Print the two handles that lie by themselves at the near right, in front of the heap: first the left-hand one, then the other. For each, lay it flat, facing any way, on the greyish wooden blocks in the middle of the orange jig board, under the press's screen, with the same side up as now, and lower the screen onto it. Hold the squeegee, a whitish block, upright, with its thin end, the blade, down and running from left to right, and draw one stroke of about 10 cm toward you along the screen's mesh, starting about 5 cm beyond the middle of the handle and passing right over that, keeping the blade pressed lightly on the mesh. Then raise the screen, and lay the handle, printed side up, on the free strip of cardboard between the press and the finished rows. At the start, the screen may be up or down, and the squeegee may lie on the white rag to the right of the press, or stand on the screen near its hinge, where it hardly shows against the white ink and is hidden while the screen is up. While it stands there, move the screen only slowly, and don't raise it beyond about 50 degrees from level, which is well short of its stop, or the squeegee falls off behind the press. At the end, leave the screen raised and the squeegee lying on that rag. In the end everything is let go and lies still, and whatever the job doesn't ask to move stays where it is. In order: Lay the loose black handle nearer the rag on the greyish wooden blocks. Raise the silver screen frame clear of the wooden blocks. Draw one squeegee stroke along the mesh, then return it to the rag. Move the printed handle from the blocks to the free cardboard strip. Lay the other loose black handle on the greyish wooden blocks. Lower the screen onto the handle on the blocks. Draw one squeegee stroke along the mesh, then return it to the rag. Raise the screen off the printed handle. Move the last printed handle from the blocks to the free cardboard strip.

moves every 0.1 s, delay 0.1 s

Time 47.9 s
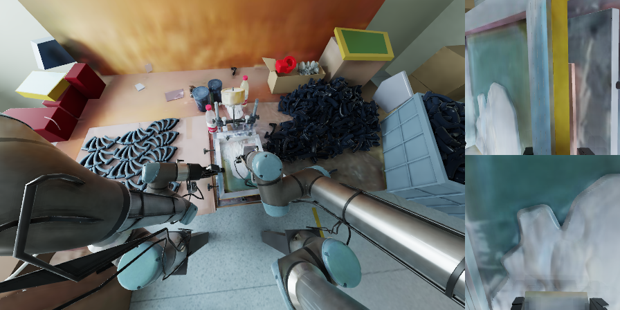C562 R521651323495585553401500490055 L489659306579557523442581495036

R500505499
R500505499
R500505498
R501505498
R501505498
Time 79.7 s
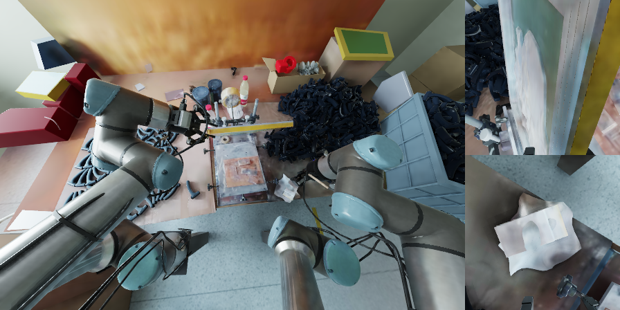C562 R570639291490598514419500441041 L485603326567570526477552418036

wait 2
R501501502
R505503505501498499500
R511506511502495497500
R518510518503491495500
R526514524504487493500
R533519530505483491500
R540523534506479488500
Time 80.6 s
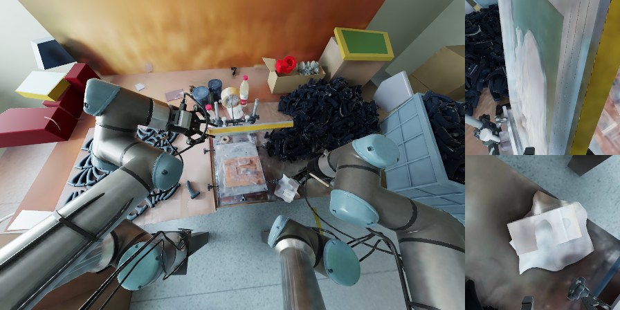C562 R574641294492598516423504436041 L485603326567570526477552418036

R547527537506476486500
R552530538506473484500
R557533538506471482500
R561535536505469480500
R563537533504468478500
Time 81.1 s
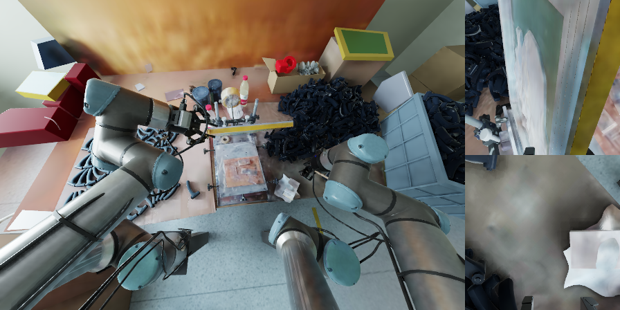C562 R588649305502598521443519420041 L485603326567570526477552418036

R565538529503467476500
R565538524502466475500
R564537518500466474500
R562535513498466474500
R560533507496467473500
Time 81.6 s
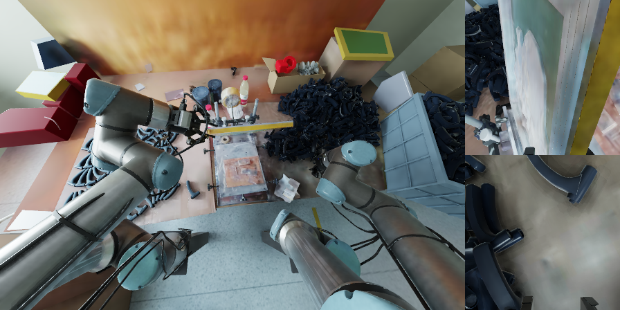C562 R607660314517595528480531407041 L485603326567570526477552418036

R557530502495468473500
R553528497493470473500
R549524493492471474500
R544521489491473475500
R540518487491475476500
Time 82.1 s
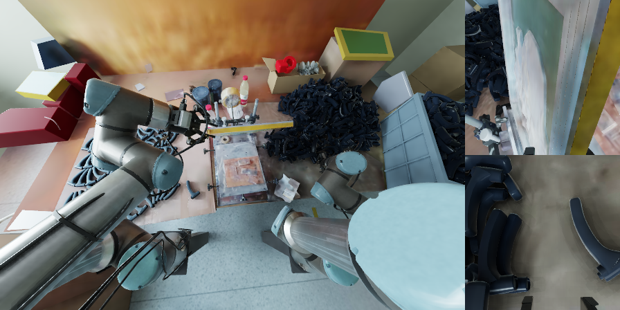C562 R624669314533589531520526405041 L485603326567570526477552418036

R535514485490478478500
R530511485490481480500
R525508485491483482500
R520506486492486485500
R516504489493489488500
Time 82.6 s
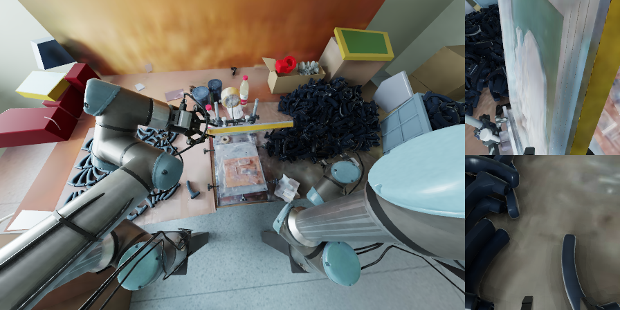C562 R634674310545584531545509411041 L485603326567570526477552418036

R511503491495492491500
R507502494497495494500
R504501497498497497500
R502501498
hold
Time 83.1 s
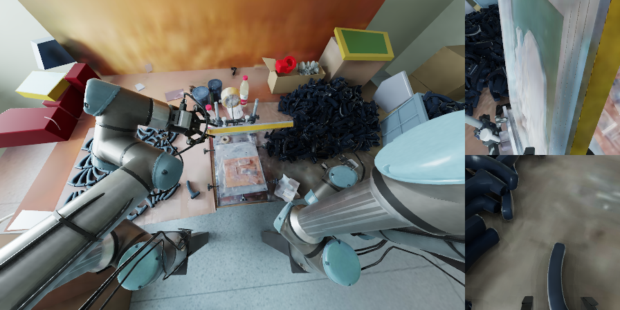C562 R637675308550581531552501415041 L485603326567570526477552418036

hold
hold
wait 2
R503503503
R506506504
R509508506
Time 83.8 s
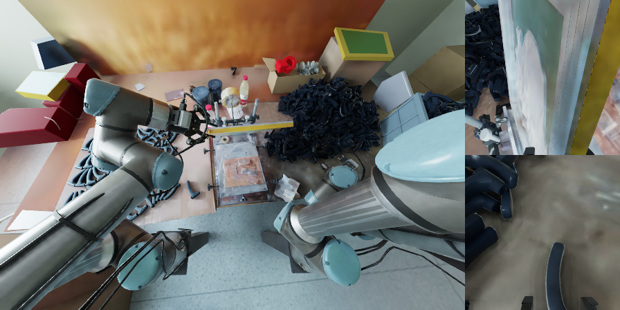C562 R637675307550581531553500415041 L485603326567570526477552418036

R511510507
R512511508
R512512508
R513512508
R513513508
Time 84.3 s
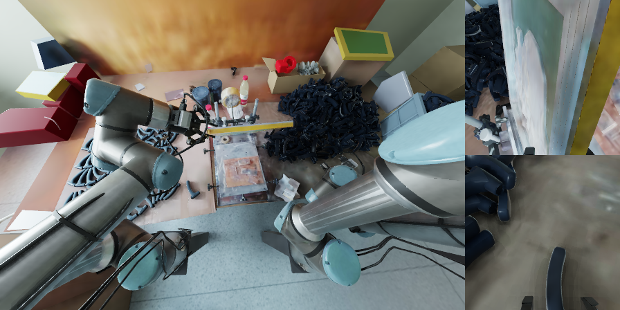C562 R640678309550581531553500415041 L485603326567570526477552418036

R513513509
R513513509
R509509507500499500460
R506506505500499500460
R504503503500499500460
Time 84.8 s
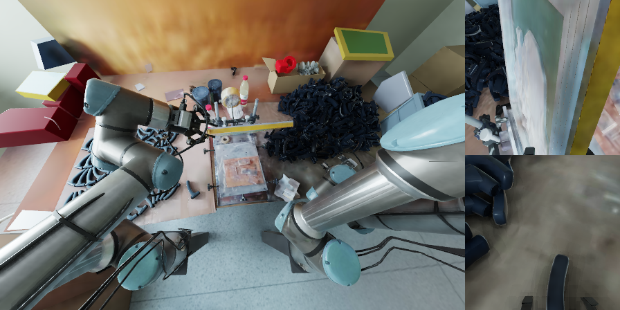C562 R644682312550581531553500415041 L485603326567570526477552418036

R502502502
R501501501500500500472
R501500500500500500481
R500500500500500500481
R500500500500500500481
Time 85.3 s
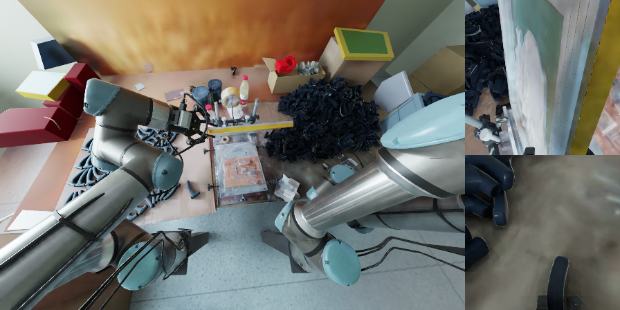C562 R645682312550581531553500416019 L485603326567570526477552418036

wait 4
R500489500
R500478500
R486459500500492500490
R473443500500485500490
R460432499500477500490
R450426498500472500490
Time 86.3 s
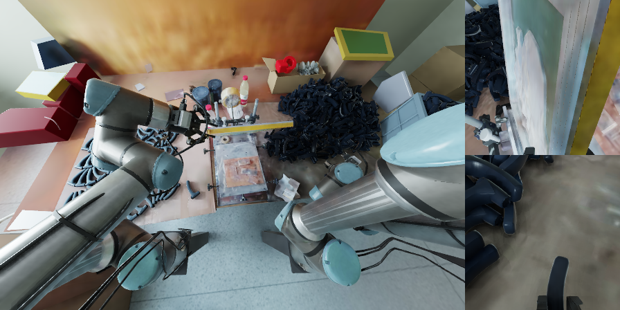C562 R642674312548581534558500418019 L485603326567570526477552418036

R459442498501477500490
R456441497501476500490
R454440497501475500490
R450433497500472500490
R447426498500470499490
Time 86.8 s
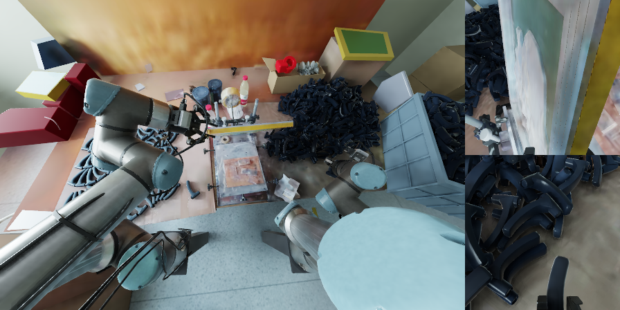C562 R629655312537581545577500436019 L485603326567570526477552418036

R458441498500476499490
R470458498501484499490
R482476498501491500490
R490487499501495500490
R495494500
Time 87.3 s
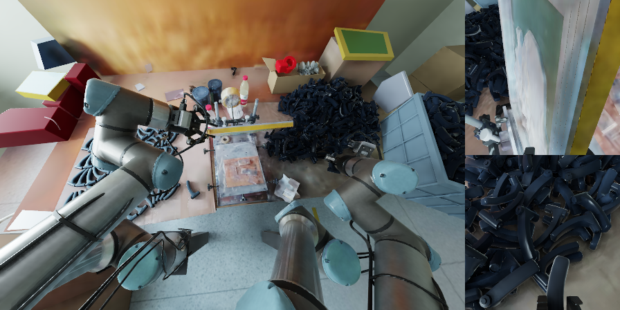C562 R618639312526581552589500455019 L485603326567570526477552418036

R498496500
R499498500
hold
hold
hold
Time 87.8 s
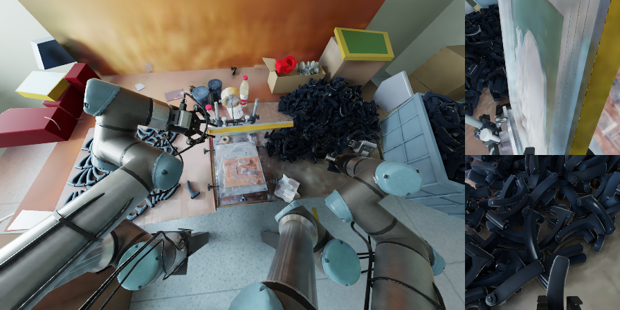C562 R617638311526581553590500456019 L485603326567570526477552418036

hold
R498502502499499500490
R489504506498493500490
R474508511496485500490
R456511518495474500490
R436516522494463500490
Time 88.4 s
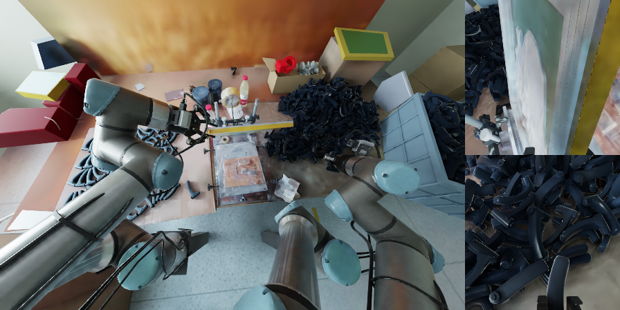C562 R615639313523581553592500461019 L485603326567570526477552418036

R418519524493453500490
R401522523493444500490
R387523519494437500490
R376524512495432501490
R368523502497429501490
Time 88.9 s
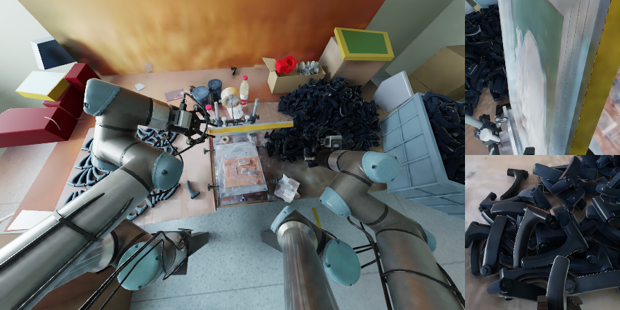C562 R590645320497585552600498509019 L485603326567570526477552418036

R397517498498446501490
R397516490500446502490
R397515482501446503490
R392516474502443505490
R392515468503442506490
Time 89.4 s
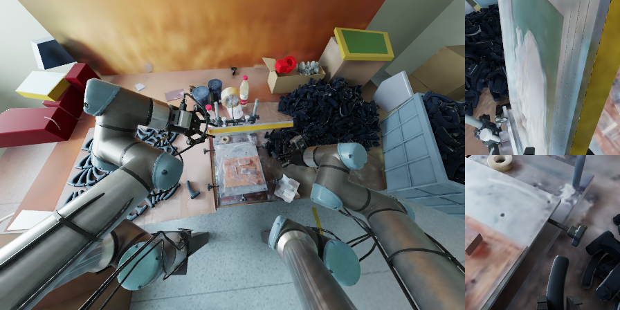C562 R556650320466586539575500566019 L485603326567570526477552418036

R399514464503446506490
R411511463503452506490
R428509466503461506490
R447506473502471505490
R466504482502481503490
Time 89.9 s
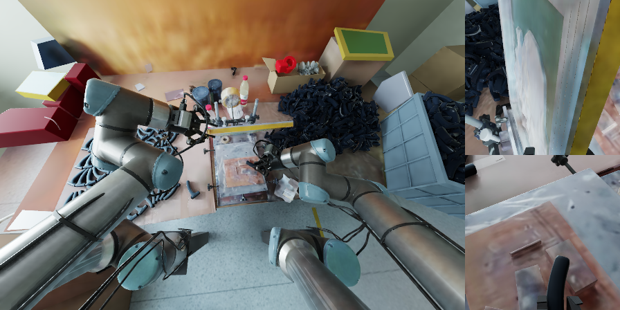C562 R528654310446582517531501595019 L485603326567570526477552418036

R481502489501489502490
R490501494501494501490
R495500497
R497500498
hold
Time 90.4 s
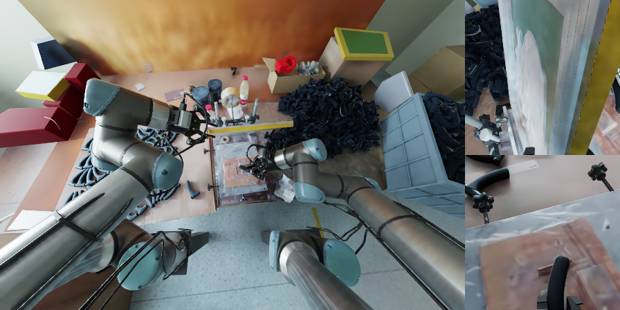C562 R521655307442581511519500598019 L485603326567570526477552418036

hold
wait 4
R502506501
R502511501
R503516501500499500490
R503519501
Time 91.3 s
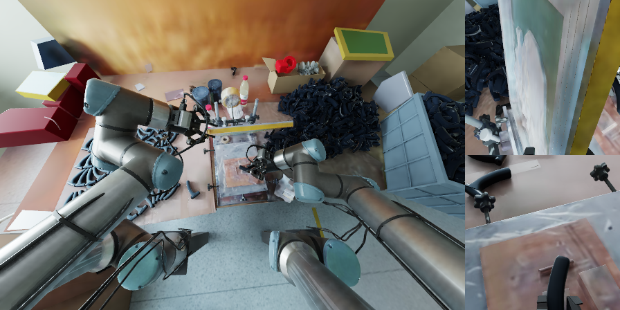C562 R521656307442581511518500598019 L485603326567570526477552418036

R503516501500499500521
R502511500500499500521
R501507500500499500521
R501504500500500500521
R501502500500500500514
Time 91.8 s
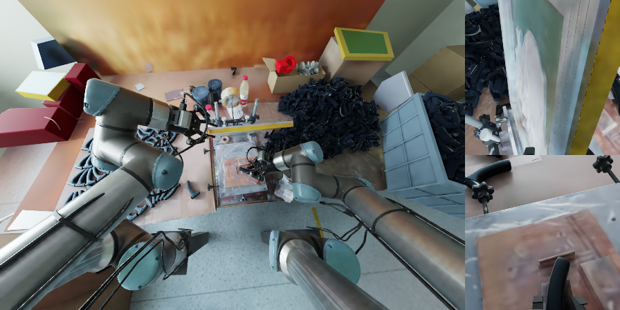C562 R522660307442581510517500599032 L485603326567570526477552418036

hold
hold
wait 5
R507482499500500500506
R515464497500500500506
R532453495500500500518
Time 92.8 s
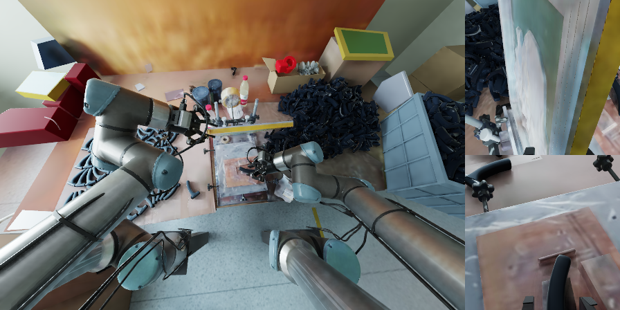C562 R522659307442581510517500599040 L485603326567570526477552418036

R546448492500500500518
R558449489500500500525
R565450487500500500524
R568451486500500500526
R569451486500500500524
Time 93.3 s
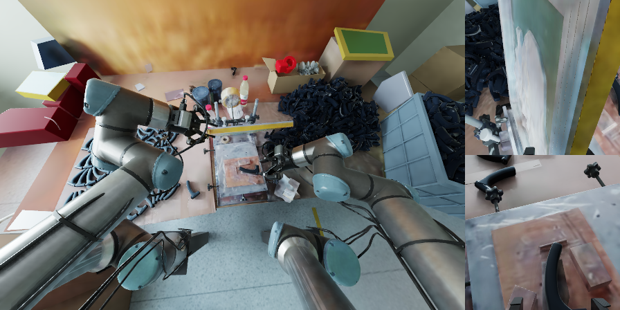C562 R536645305442581510517500598062 L485603326567570526477552418036

R552462489500500500514
R535474492500500500512
R520485495
R510492497
R505496499
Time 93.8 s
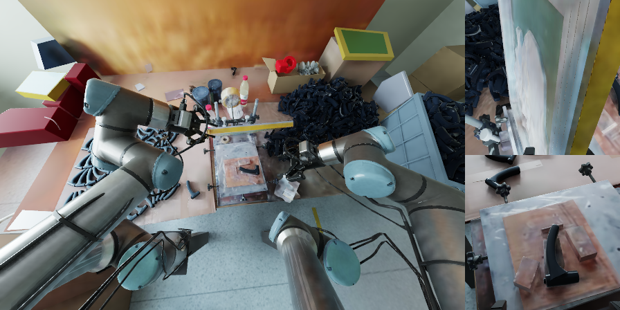C562 R551635301442581510517500598082 L485603326567570526477552418036

R502498500
hold
hold
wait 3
R501502500500499500500
R505507499499495499500
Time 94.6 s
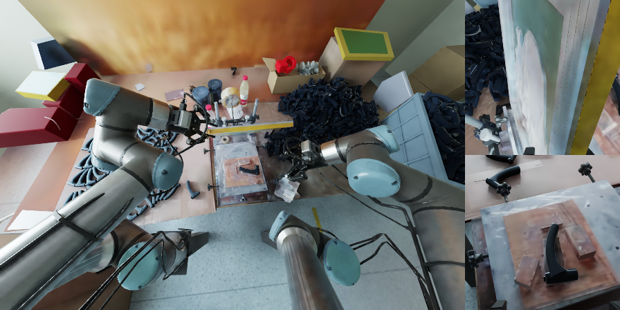C562 R552634301442581510517500598082 L485603326567570526477552418036

R511515498498489498500
R519524496497481498500
R526533494496474498500
R533542491495467499500
R538549488494460500500
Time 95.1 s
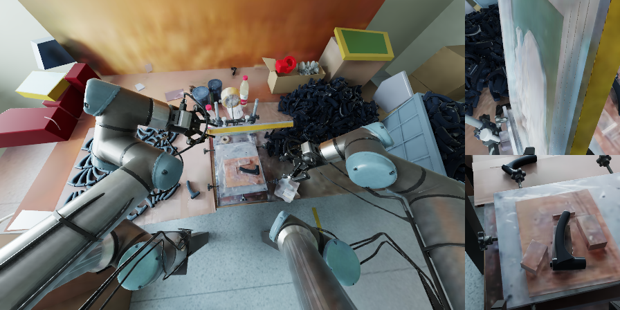C562 R556639301443582501504502600082 L485603326567570526477552418036

R542555485494455503500
R544559482493452506500
R545560479493450510500
R544560478493451513500
R542558477492452516500
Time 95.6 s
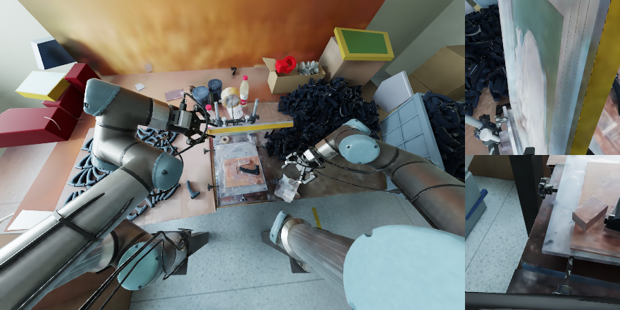C562 R568656296447579470459508591082 L485603326567570526477552418036

R538553477493456517500
R534547479493461517500
R528539481494468516500
R520529486495477513500
R513519491497485509500
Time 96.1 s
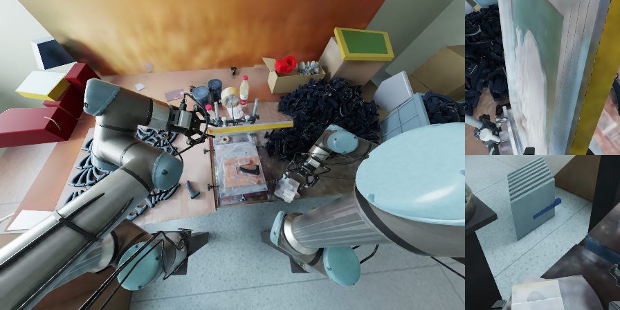C562 R579671290455568443424503564082 L485603326567570526477552418036

R507511494498492505500
R504505497499496503500
R502502498
hold
hold
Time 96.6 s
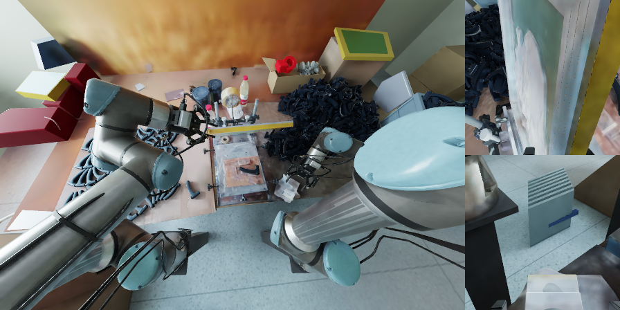C562 R581675288457565437418500557082 L485603326567570526477552418036

hold
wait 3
R498503497 L500501499501499500500
R495506494 L500502498502499500500
R493508491 L500505495504499500500
R492510488 L501507492505500500500
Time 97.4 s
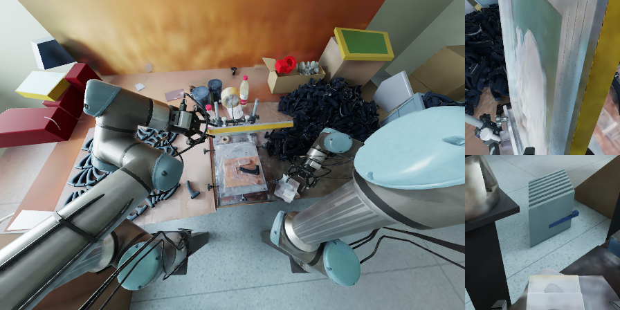C562 R581675287457564437417500556082 L485603326567569527478553418036

R491511487500500500494 L501511489507500500500
R490511487500500500494 L502513487508500501500
R490511487500500500492 L502515486509501500500
R490511487 L502516485510501500500
R490512487500500499495 L502517485509503498500
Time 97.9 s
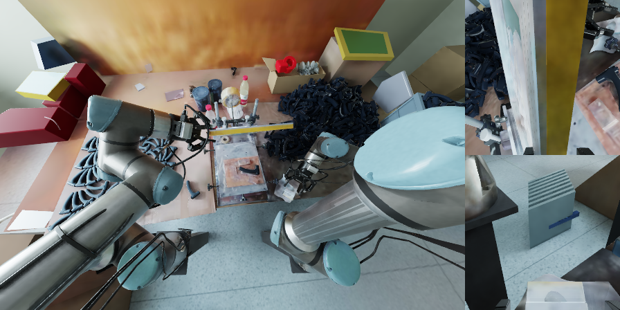C562 R579678284456564437417500556076 L485606323567567532478559422036

R490512487 L502517485509504497500
R493509490500500499492 L502518485509504497500
R495506493500500500492 L502518485509505496500
R497503496501500500460 L502519485509505496500
R498502498501500500460 L502519486509505496500
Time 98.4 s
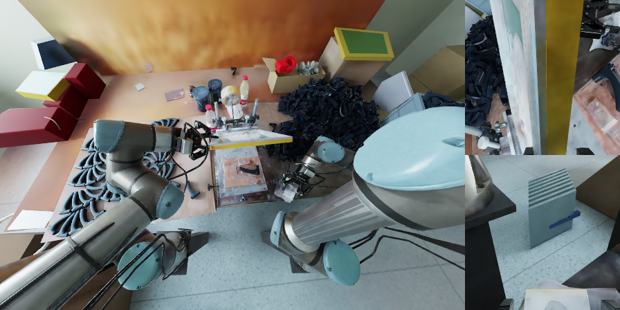C562 R576681280457564436417500556067 L486612318570561536477568430036

R499501499501500500460 L503520486509506496500
R499500500500500500460 L503520487509506497500
R499500500500500500460 L503520487509506497500
R499500500500500500460 L502520487509506497500
R499494500500500500460 L502519489508505497500
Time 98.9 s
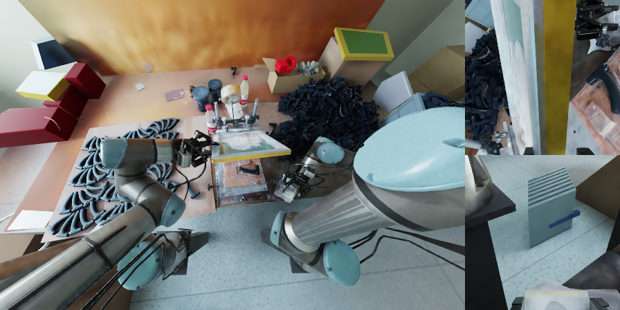C562 R576682280457564437417500556055 L486617315574556538476574437036

R500488500 L502517490507505497500
R500482500 L502516492506505498500
R500482500 L501512493505504498500
R501482505504499498490 L501512494505504499500
R500482509507498496490 L500513494505504499500
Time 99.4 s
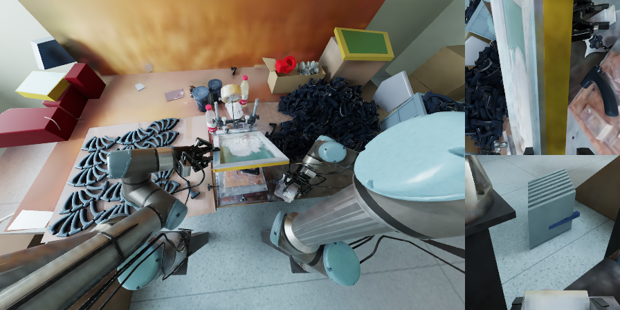C562 R576678280457564437417500556055 L487622312578550538475580445036

R500483512510498495490 L500513494505504499500
R500483514512497494490 L500515494505504498500
R500483516513497493490 L501515494505504498500
R500483515513497494490 L501515494505504498500
R500483516514497493490 L501515494505504499500
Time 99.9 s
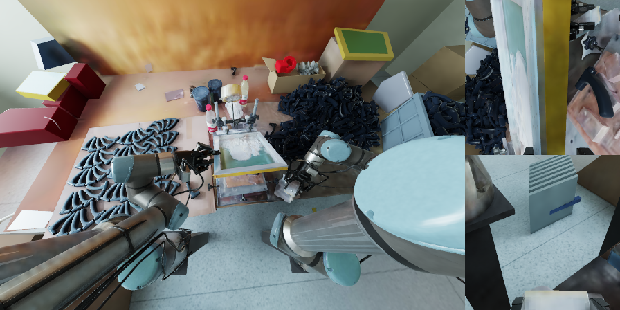C562 R576673283462573443416498554055 L487626310580547537474583450036

R499482516514498493490 L500516494506504499500
R499483515514498494490 L500515495506504500500
R499483516515498494490 L500516495506505501500
R499482516515498494490 L500516495505506502500
R499483516514498494490 L500516495505506502500
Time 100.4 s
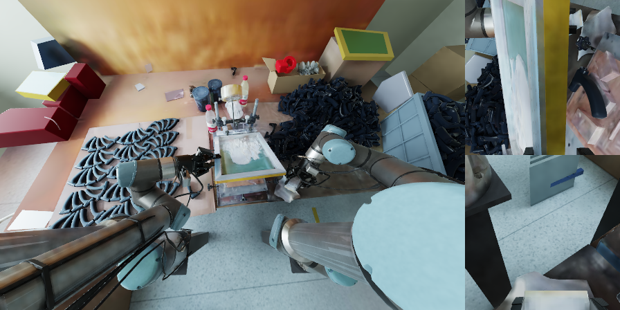C562 R576668288468583453415496552055 L488630308582545536473586456036

R499483516515498494490 L500516495505506503500
R499482516515498494490 L500517496505506503500
R500483515514498494490 L500516496505506503500
R500482516515498494490 L501516496505506504500
R500482516515498494490 L501517497505506504500
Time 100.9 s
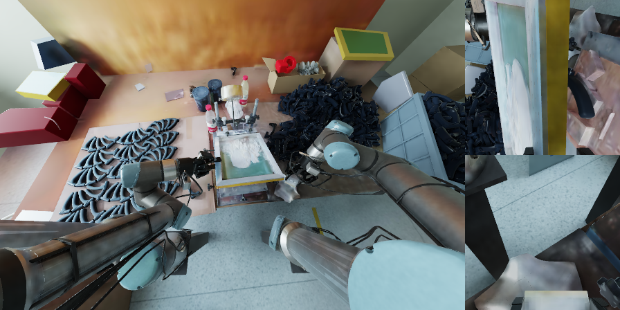C562 R575663293475591466413494549055 L488635307583545534468587462036

R499483516515498495490 L501516497504506504500
R499482516515498495490 L501517497504506504500
R499482516515499495490 L501517497504506504500
R499483516514499495490 L500517497504506504500
R499482516515499495490 L500517498505506504500
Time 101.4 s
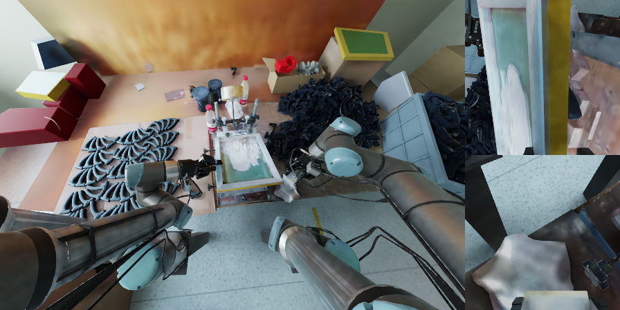C562 R575658298481596481412492546055 L488639306583547531462587469036

R499482517515499495490 L500517498505506504500
R499483516515499496490 L501516498505506504500
R499482516515499496490 L501517499504506505500
R500482516515500496490 L501517499504506505500
R500482516515500496490 L500517499504505505500
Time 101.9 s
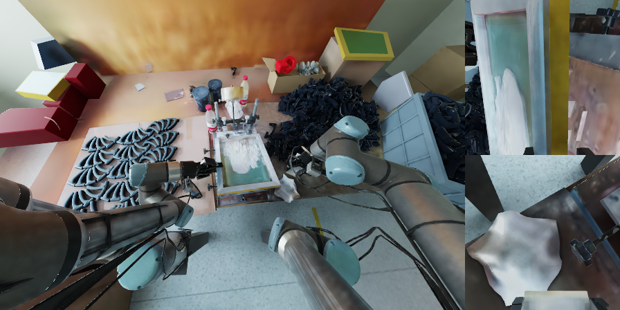C562 R575652302485599496411489544055 L488644305583549528457587476036

R500482516515500496490 L501517499504505505500
R499482517516500496490 L500517500504505505500
R499482516515500497490 L501517500504505505500
R499482516515500497490 L501517500504505505500
R499482516515500497490 L501517500504505505500
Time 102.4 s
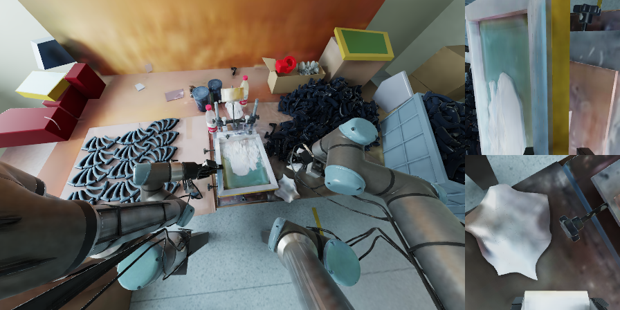C562 R575646308490599513410485542055 L488649305581552526451585482036

R499482516515500497490 L501517501504505505500
R499483516515500498490 L501516501504505505500
R499483515514500498490 L501515501504505505500
R499484514513500498490 L501514501503504505500
R500486512512500498490 L501513501503504504500
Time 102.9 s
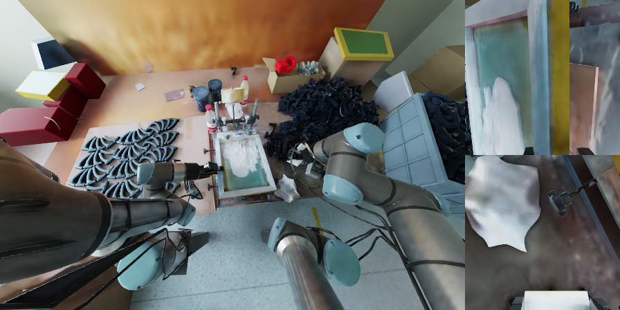C562 R574642312492596527410482539055 L488654305580555524447584488036

R500487511511500499490 L501512501502503504500
R500489510510500499490 L500510501502503503500
R500490510509500499490 L500509501501502503500
R500491509508500499490 L500508501501502502500
R500491508507500500490 L500507501
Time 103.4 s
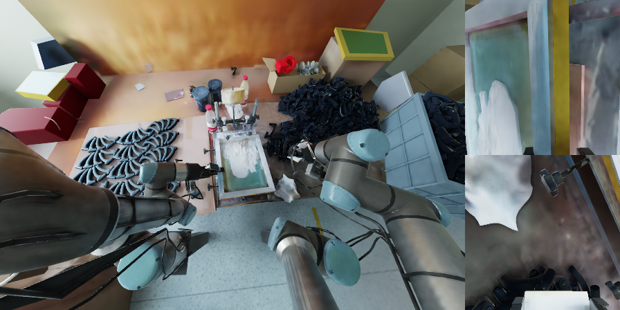C562 R574638315494592538410479537055 L488657305579557523443582492036

R500492507506500500490 L500506501501501502500
R500493506505500500490 L501505501
R500494505505500500490 L501504501
R500495505505500500490 L501503501
R500495505504500500490 L500503500
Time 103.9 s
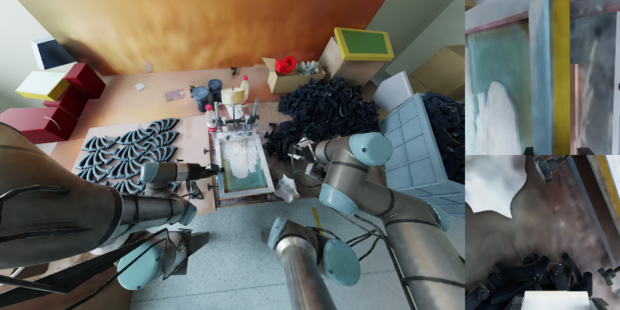C562 R574636317494590543409477535055 L488658306578558523442581493036

R500495504504500500490 L500502500
R501496504504500500490 L500502500
R501496504503500500490 L500502500501501500500
R501497503503500500490
R500497503503500500490
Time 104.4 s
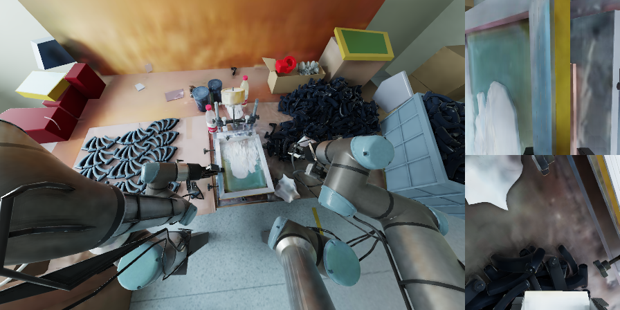C562 R574634319494588547409475534055 L488659306578558523442581494036

R500497503 L500501500
R500497503503501500490 L500501501
R500497503 L499502501
R501497503503501500490
R500497503
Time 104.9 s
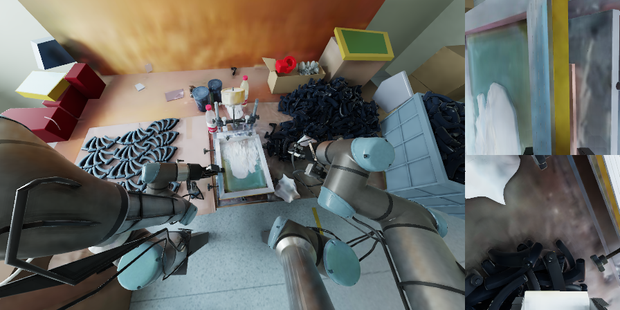C562 R574633320494586550409474534055 L489659306578558523442581495036

R500497503503500500490 L499502501
R500497503 L499502501
R501497503 L499502501
R501498502
hold
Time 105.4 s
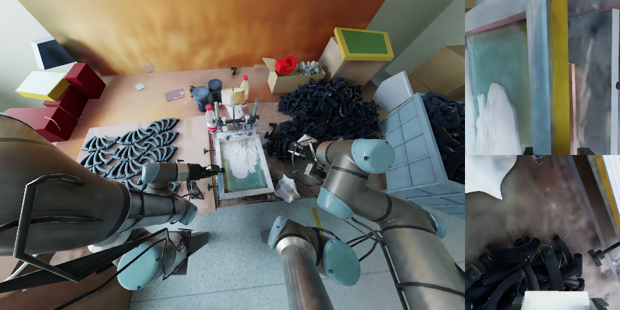C562 R574632320494585552410473533055 L489659306579558523442581495036

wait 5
R497501501500499499490
R488504504500496497490
R474510507499492495490
R457516511498487492490
R439522514498483489490
R422527514499479487490
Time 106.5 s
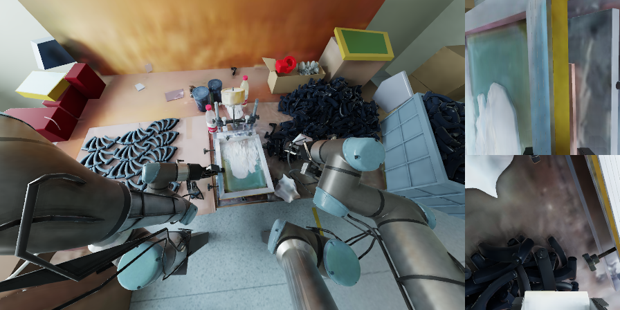C562 R569634322494586551407477528055 L489659306579557523442581495036

R408531511500476485490
R398534506502475485490
R394535499503476485490
R398533492504478487490
R410529487505481489490
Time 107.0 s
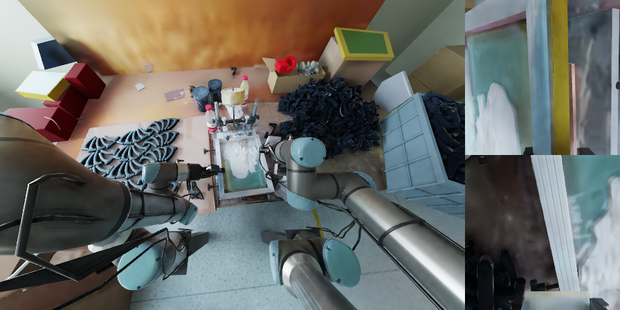C562 R542643326495586550400491505055 L489659306579557523442581495036

R430523487504485492490
R454515489503490495490
R473509493502494497490
R486505496501497499490
R493502498
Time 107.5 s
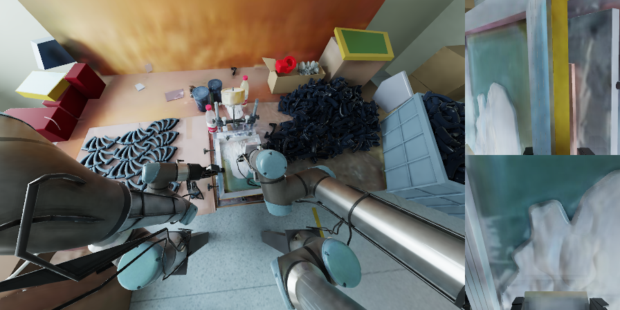C562 R523649323494585552401500490055 L489659306579557523442581495036

R497501499
R498501499
hold
hold
hold
